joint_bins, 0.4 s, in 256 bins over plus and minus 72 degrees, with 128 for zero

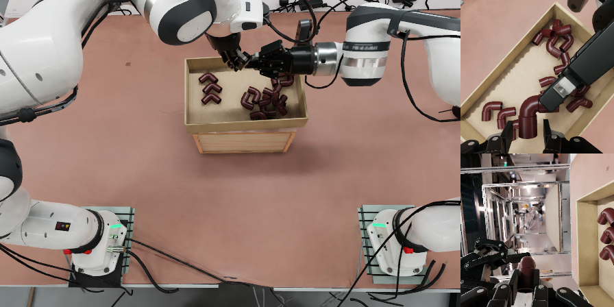R joints 15 2 20 -128 113 117 -43, 428 -6 402, 2 100 -3, -6 -3 -100, 22. L joints -6 10 -47 -93 9 109 -10, 421 42 408, 12 -11 -99, -71 -71 -1, 40. Camera -55 34 1047, 32 2 -95, -1 -100 -2

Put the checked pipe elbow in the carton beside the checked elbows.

128 128 128 128 128 128 130 1 128 127 128 134 127 122 129 116
